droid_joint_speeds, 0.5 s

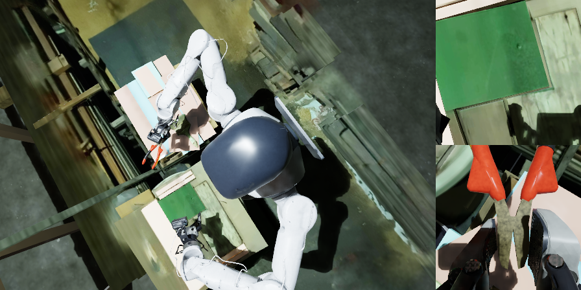R joints 10 22 -34 -123 -28 -12 16, 330 -354 171, 63 39 -67, 53 -85 1, 26. L joints -6 -48 18 -86 35 -55 -4, 403 68 226, -18 -70 -70, -97 25 0, 112. Camera 175 -4 1297, -9 -14 -99, -84 55 0

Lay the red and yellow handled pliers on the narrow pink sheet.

[-0.03, 0.16, 0.07, 0.00, 0.18, 0.26, 0.03, 1.00, -0.13, -0.04, 0.18, 0.00, -0.01, 0.05, 0.13, 0.07]
